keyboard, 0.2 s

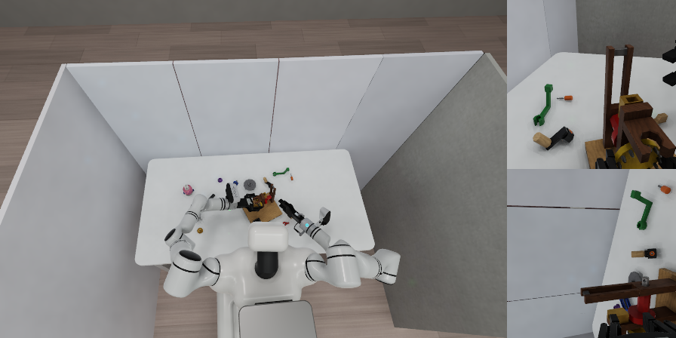R 149 1203 465, -63 26 73, 17 96 -20, 32. L 35 1272 501, 82 51 26, 29 1 -96, 55. Camera 1356, 1 88 48, 100 -1 0

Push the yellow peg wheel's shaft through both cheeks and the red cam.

L> s1 x42
